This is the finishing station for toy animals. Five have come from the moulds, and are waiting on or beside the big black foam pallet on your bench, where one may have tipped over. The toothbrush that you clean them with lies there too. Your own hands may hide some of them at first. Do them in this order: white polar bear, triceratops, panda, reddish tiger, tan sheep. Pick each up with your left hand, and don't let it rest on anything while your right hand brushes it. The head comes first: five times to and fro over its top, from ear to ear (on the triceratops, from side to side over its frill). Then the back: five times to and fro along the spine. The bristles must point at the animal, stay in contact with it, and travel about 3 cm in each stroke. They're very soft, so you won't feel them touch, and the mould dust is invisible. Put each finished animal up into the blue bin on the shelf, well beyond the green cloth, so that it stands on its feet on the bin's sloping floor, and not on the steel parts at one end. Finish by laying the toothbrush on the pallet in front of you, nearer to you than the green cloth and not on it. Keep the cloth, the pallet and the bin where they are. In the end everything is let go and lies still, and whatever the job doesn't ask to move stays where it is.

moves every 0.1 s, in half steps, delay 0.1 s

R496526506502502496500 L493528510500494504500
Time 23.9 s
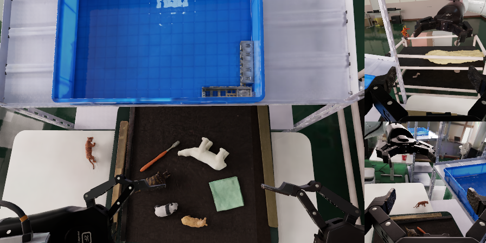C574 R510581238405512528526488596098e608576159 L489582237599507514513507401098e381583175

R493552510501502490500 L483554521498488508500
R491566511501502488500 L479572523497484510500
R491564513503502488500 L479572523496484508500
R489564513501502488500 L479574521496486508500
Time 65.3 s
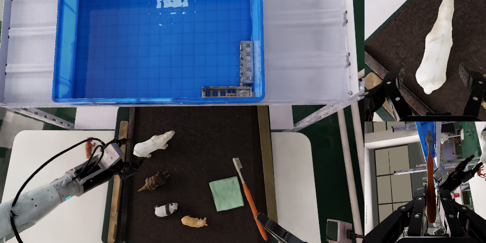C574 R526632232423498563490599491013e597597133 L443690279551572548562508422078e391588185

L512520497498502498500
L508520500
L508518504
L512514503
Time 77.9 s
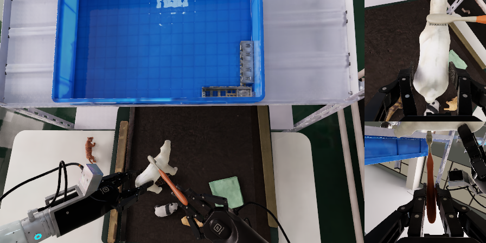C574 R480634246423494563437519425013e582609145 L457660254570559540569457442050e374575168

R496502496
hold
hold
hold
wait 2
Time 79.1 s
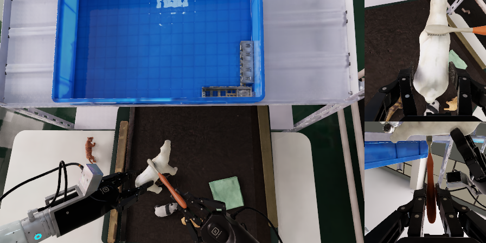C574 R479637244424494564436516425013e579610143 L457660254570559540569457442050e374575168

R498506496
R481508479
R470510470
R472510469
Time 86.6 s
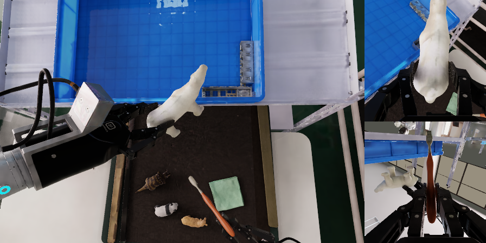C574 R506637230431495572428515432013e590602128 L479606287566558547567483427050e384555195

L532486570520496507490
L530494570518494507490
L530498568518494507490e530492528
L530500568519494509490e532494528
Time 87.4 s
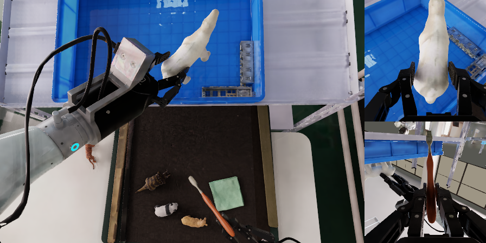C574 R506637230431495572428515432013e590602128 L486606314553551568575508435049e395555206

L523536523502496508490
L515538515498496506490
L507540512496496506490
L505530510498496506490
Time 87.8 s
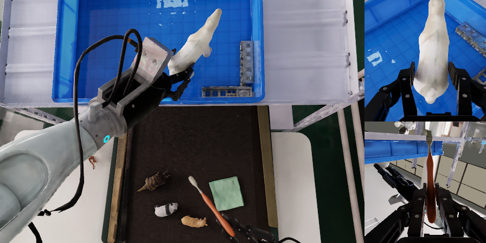C574 R506637230431495572428515432013e590602128 L488615321545553572578515440049e403559210

L505522510
L506512506
L504510504498500502490
L504510504
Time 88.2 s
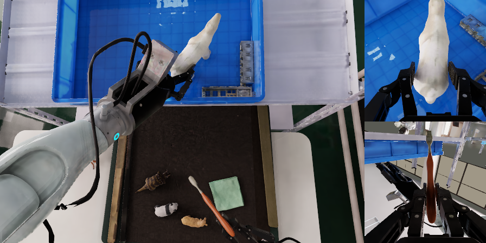C574 R506637230431495572428515432013e590602128 L488619322543555572579516441049e406560212

L502510504498498502490
L502512504
L502514504498500504490
L502510504
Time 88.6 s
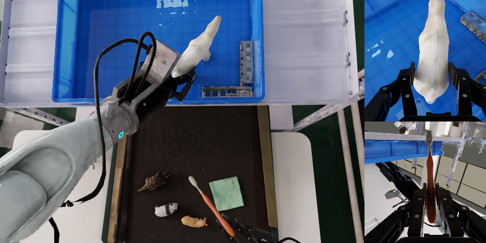C574 R506637230431495572428515432013e590602128 L488621322542556571580515441049e407561212

hold
hold
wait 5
L500504500
L500510500
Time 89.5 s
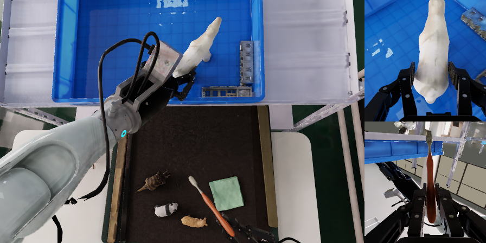C574 R506637230431495572428515432013e590602128 L489623323541557571579516441049e409561213

L500514498
L500518498
L500524496
L498526496
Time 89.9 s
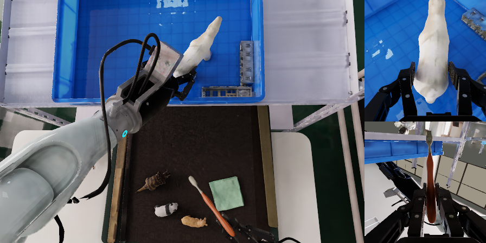C574 R506637230431495572428515432013e590602128 L489623324541557571579517441049e409561213

L500500500500500500490
L500500500
hold
hold
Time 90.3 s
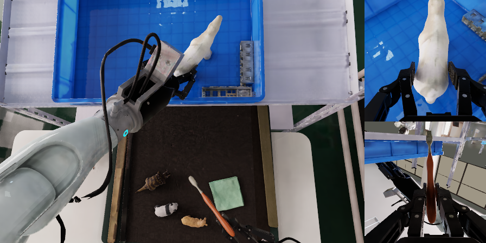C574 R506637230431495572428515432013e590602128 L489623324541556572579517441049e409562213

hold
hold
L500504498500500500520
L500502498500500500520
L500504498500500500518
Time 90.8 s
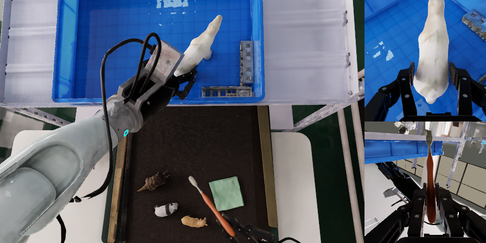C574 R506637230431495572428515432013e590602128 L489623324541556572579517441057e409562213

L498502500500500500505
hold
hold
hold
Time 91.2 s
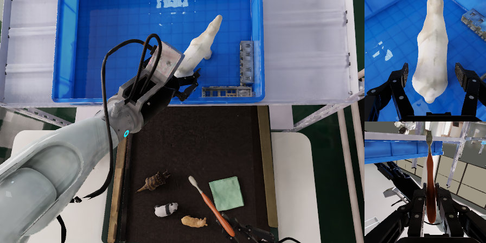C574 R506637230431495572428515432013e590602128 L490623324541556572579517441068e409562213

L496476492502502496500
L491452484504506492500
L483424479507510490500
L473410475507510490500
L464432462502510492500
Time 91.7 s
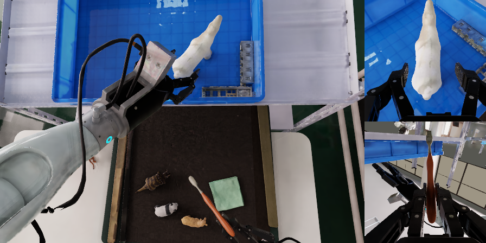C574 R506637230431495572428515432013e590602128 L490616320548553570577514437068e403560210

L459458450496512494500
L459476450494512496500
L459496452492510498500
L461516448490512501500
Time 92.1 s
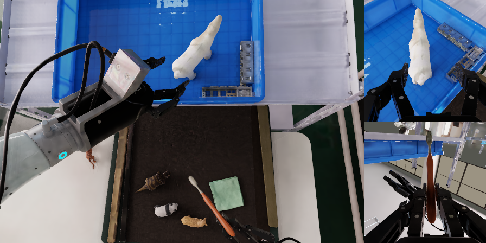C574 R506637230431495572428515432013e590602128 L484606308558551563569510428068e391554202

L461528442488512501500
L470524462490506501500
L472528461490506503500
L473530447490510503500
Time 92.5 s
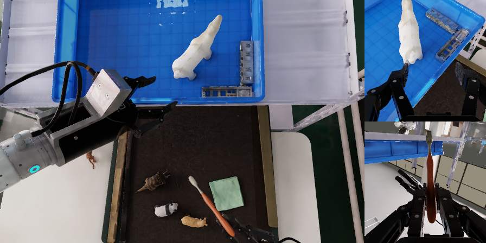C574 R506637230431495572428515432013e590602128 L478610298563556555563505423068e386555198

L467538442490510503500
L474528461492506500500
L476532463492504500500
L474538455494506502500
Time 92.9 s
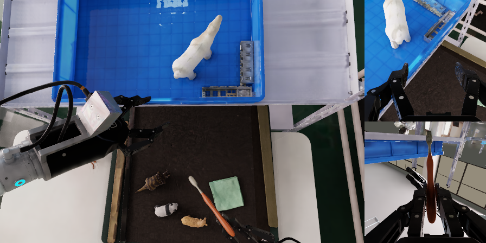C574 R506637230431495572428515432013e590602128 L474616289565559547558502418068e383556194

L469550444492506502500
L478536461494504502500
L478540465
L478546461498502502500
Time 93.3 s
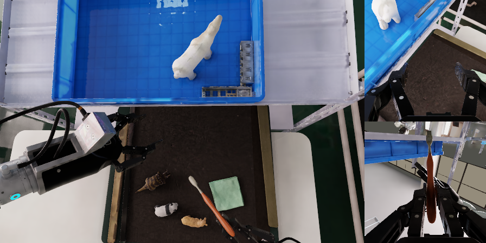C574 R506637230431495572428515432013e590602128 L469623281566562543555500416068e380558189

L469558452494502502500
L478540467
L478540469
L478548463498502502500
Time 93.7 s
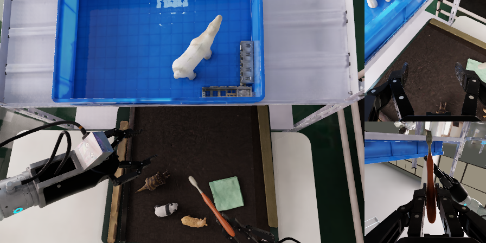C574 R506637230431495572428515432013e590602128 L465632273566563541554499416068e377561184

L469562454
L480540469
L478542469496500502500
L478548465
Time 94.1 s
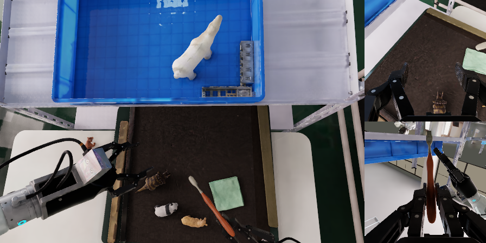C574 R506637230431495572428515432013e590602128 L460641267565564540553499415068e374563178

L474560455
L478544465496500502500
L478546465
L478548463498500502500
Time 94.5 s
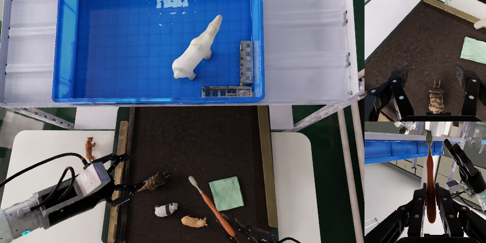C574 R506637230431495572428515432013e590602128 L456649260565565539552499414068e372565174

L469562454
L478544465496500502500
L478548467496498504500
L478552467
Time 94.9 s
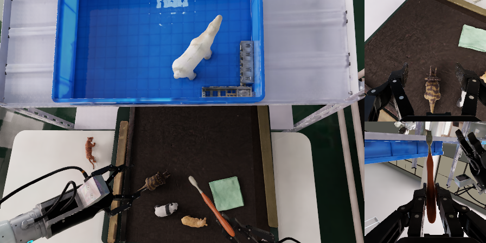C574 R506637230431495572428515432013e590602128 L452659254564567538552499415068e371567169

L476564455498500504500
L480548467
L489550475
L491560484
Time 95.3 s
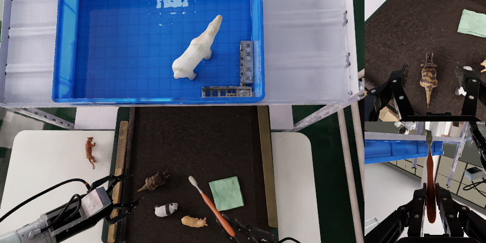C574 R506637230431495572428515432013e590602128 L448668248562568538552501414068e371570166

L493574476494500500500
L499554478
L508540492
L510538499
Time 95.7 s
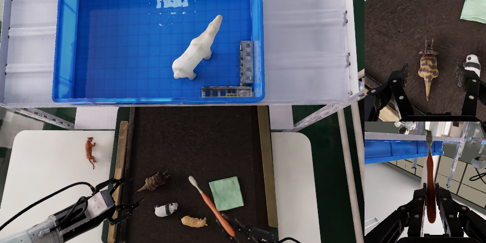C574 R506637230431495572428515432013e590602128 L445679245562569538552500414068e373575166

L512538497
L512530497
L510524497
L510518499
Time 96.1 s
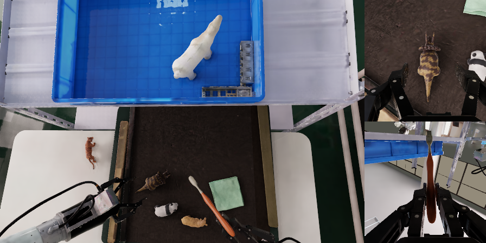C574 R506637230431495572428515432013e590602128 L446686246562569537552500414068e376581167

L510516499
L508514500
L508514498
L508514498
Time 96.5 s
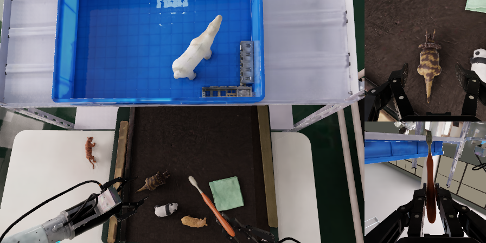C574 R506637230431495572428515432013e590602128 L446690246562569537552500414068e378583168

L508510498
L508504500
L506498500
L504498500
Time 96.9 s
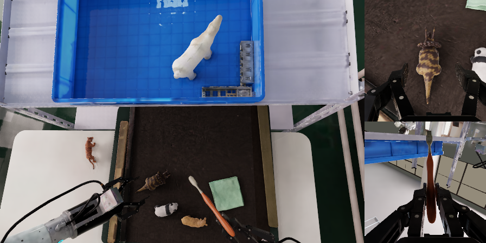C574 R506637230431495572428515432013e590602128 L447691246562569537552500414068e379585168

L504498500
L504498500
L504498500
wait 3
L504514502
L504530504
L506544502
L510544501
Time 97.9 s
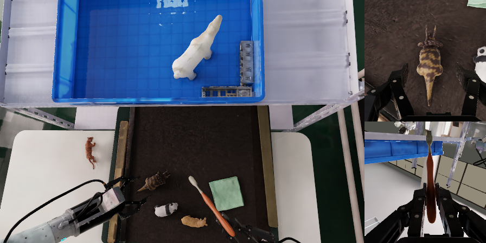C574 R506637230431495572428515432013e590602128 L447695247562569537551500414068e381588169

L512538499
L508522500
L506518500
L504520502
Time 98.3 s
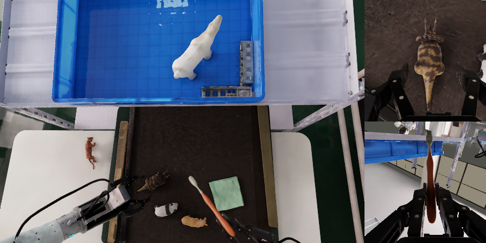C574 R506637230431495572428515432013e590602128 L449701247562569537551500414068e386593171

L504520502
L504514504
L504514504
L504514504
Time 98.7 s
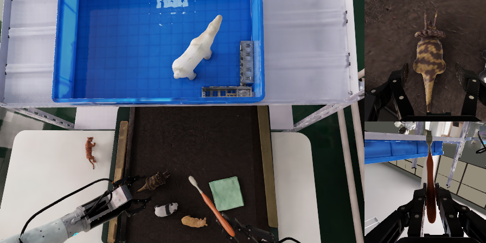C574 R506637230431495572428515432013e590602128 L449705247562569537551500414068e389595173

L504514502
L502508502
L502504502500500500460
L500500502500500500460
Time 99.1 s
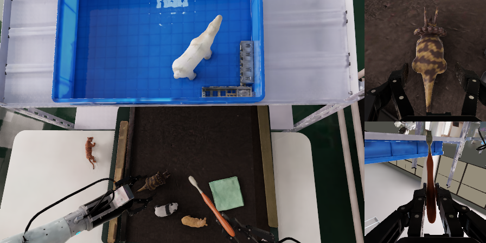C574 R506637230431495572428515432013e590602128 L450707247562569537551500414062e392597174

L498500502500500500460
L498500502500500502460
L498500502500500500460
L496502498500500500460
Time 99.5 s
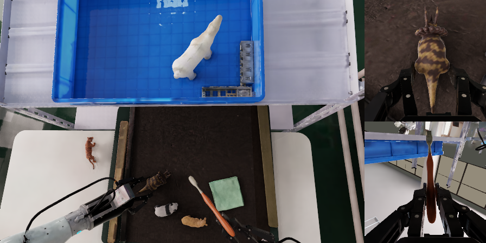C574 R506637230431495572428515432013e590602128 L450707247562569537551500414047e392597174

hold
hold
hold
hold
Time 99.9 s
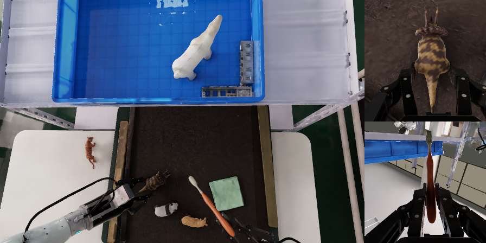C574 R506637230431495572428515432013e590602128 L450707247562569537551499414047e391596174

hold
L500472500
L500444500
L498428504500498498490
L496430504496496496490
L500432506496496494490
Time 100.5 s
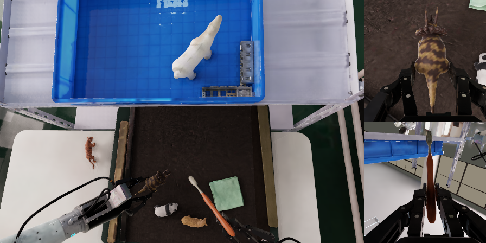C574 R506637230431495572428515432013e590602128 L452696247563568536553496415047e384590171

L509428516495492490490
L515428517491488486490
L517436515491490486490
R483478515500496502490 L521430519489488485490
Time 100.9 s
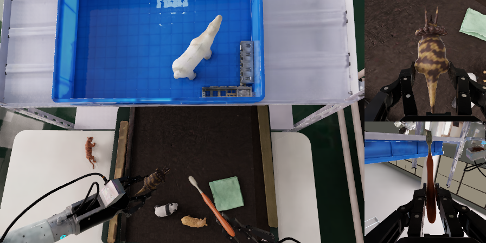C574 R506637230431495572428515432013e591602128 L455683249566565537558486420047e379583170

R468456532498494506490 L531418518485486479490
R455430549498492508490 L535408522485484477490
R447426555498490506490 L531410522485484479490
R454452543500492504490 L523432517489490485490
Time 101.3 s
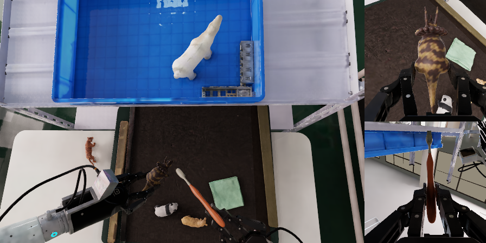C574 R498627238428492569431511428013e592601133 L461667252572559537564466430047e377578171

R467490524 L513454515495492490490
R473506514498498500490 L510470507496494492490
R481504513 L508478504496496494490
R485502511500498500490 L504482504
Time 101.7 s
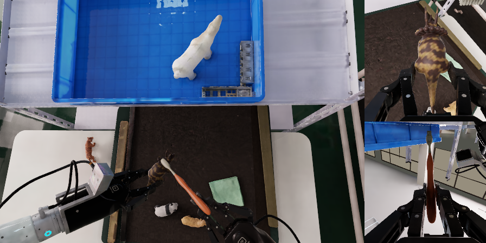C574 R491623243426491567433510427013e592602138 L464659254574556538565458436047e375575172

R486504509 L506482504498498496490
R486502509 L504484506
R486504507498498502490 L506484504498498496490
R486502507 L506484504498498496490
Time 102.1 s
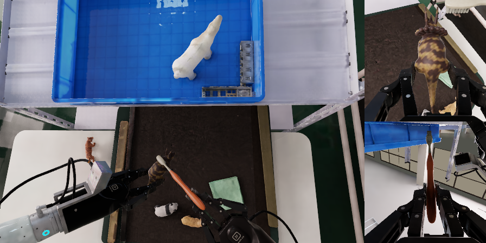C574 R489623245425491566433509426013e590603141 L465656255574555538565455438047e375574172

R490500505 L504488502
R494500502 L502492500
L500496500
hold
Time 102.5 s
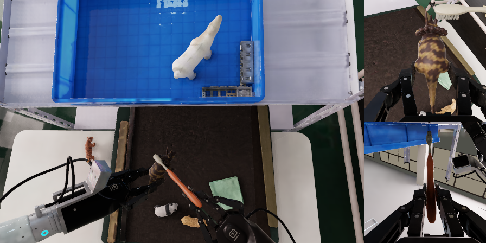C574 R487623246425491566434508426013e589604142 L466654255575554538565454439047e375574172

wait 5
R500506500
R500514500
R502522502498502498490
R502524502
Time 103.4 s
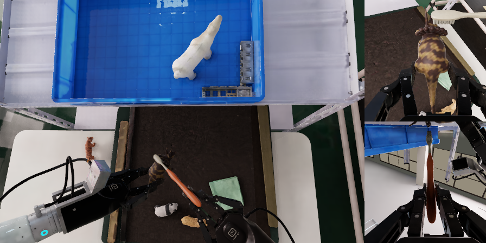C574 R487625246425491566434508426013e588604142 L466654255575554538565454439047e375574172

R510516495
R515506489
R502508502
R487514519
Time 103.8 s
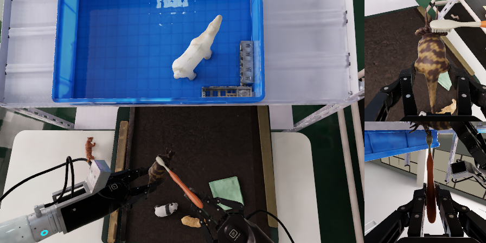C574 R488628245425492566433508426013e587605142 L466654255575554538565454439047e375574172

R477518523
R475520523
R496504504
R515484483
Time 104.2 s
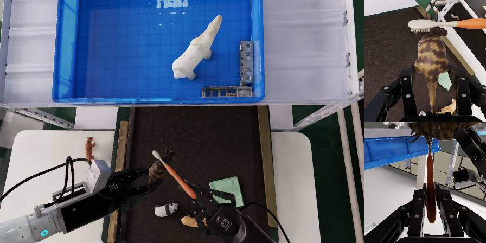C574 R484631249425492566433508426013e584607145 L466654255575554538565454439047e375574172

R529482476
R533484478
R512500497
R489514517
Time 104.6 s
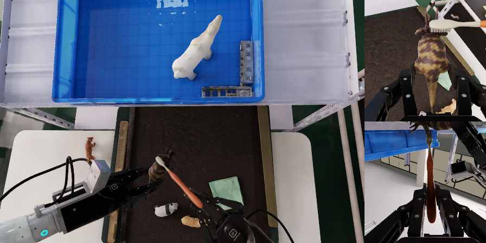C574 R488628245425492566434508426013e587605142 L466654255575554538565454439047e375574172

R477518525
R475520523
R496504504
R515486483
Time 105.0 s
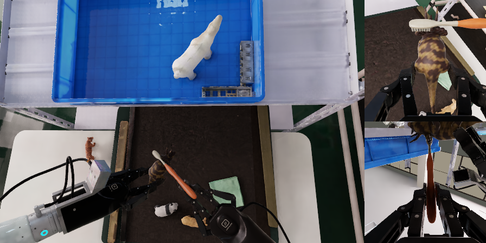C574 R485631249426492566433508426013e583607146 L466654255575554538565454439047e375574172

R529482476
R533484478
R510498497
R487512519
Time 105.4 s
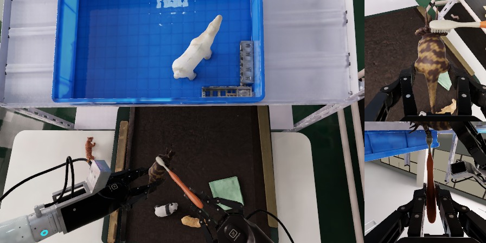C574 R488628245425492566434508426013e587605142 L466654255575554538565454439047e375574172

R477520527
R477524523
R496504502
R515484483
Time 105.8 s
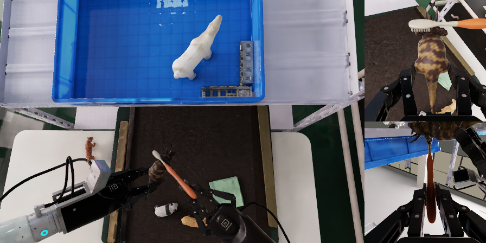C574 R484631249425492566433508426013e584607145 L466654255575554538565454439047e375574172

R529482476
R533486478
R510500497
R489512519
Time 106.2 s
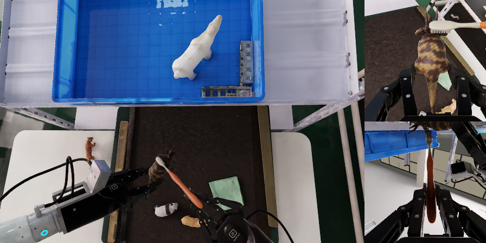C574 R488628245425492566434508426013e587605142 L466654255575554538565454439047e375574172

R477518527
R477522525
R496504504
R515486483
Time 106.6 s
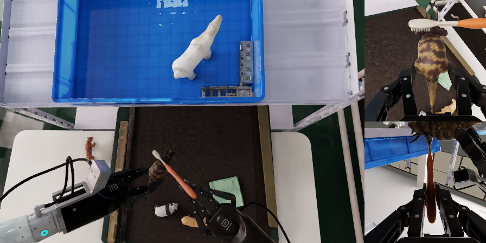C574 R485631249426492566433508426013e583607146 L466654255575554538565454439047e375574172

R529482474
R533484478
R510498497
R489514519
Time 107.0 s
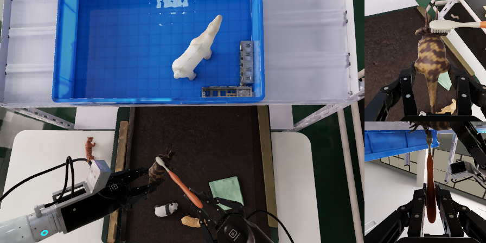C574 R488628245425492566434508426013e587605142 L466654255575554538565454439047e375574172

R477520527
R475522523
R496502502
R517486483
